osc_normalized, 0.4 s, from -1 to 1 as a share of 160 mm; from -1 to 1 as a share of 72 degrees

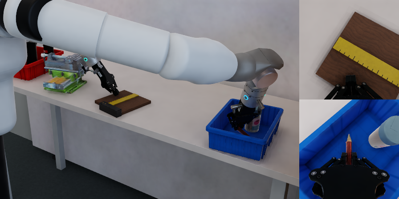R 553 -442 51, 37 33 -87, 79 -60 11, 11. L 582 62 22, 24 -50 -83, -90 -43 -1, 0. Camera -476 -856 609, 74 54 -40, 59 -81 0

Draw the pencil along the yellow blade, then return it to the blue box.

[-0.041, 0.376, 0.400, -0.109, 0.035, 0.164, 1.00, 0.000, 0.000, 0.000, 0.000, 0.000, 0.000, 1.00]
